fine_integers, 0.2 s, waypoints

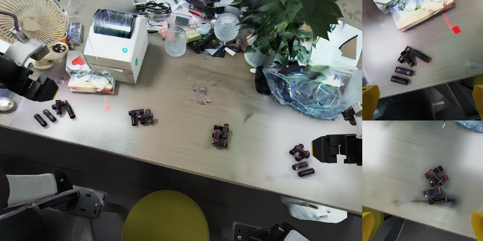R 253 -373 216, 37 11 -92, 26 -96 -1, 93. L 252 409 217, 33 -9 -94, -26 -97 0, 93. Camera 7 1 713, 42 3 -91, 20 -98 6
25343,-37307,21590,-29908,-3990,-6014,9327,25207,40936,21683,30251,-3983,5285,9275

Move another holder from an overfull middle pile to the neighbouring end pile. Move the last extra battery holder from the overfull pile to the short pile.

26504,-35342,28220,-30216,-932,-7127,9398,26719,36780,28497,30425,-751,7202,9382
